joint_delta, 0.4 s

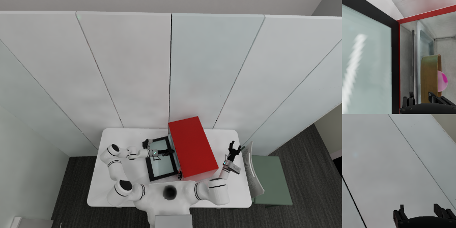R joints 15 119 19 -5 -73 -82 43, 372 -518 165, 85 -48 21, -32 -80 -51, 62. L joints -59 -87 10 -69 124 33 -107, 340 -24 102, 20 -83 -51, 12 -50 86, 29. Camera -148 12 1445, 53 -2 -85, -2 -100 2

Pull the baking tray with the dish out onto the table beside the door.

L484433501568495493477495
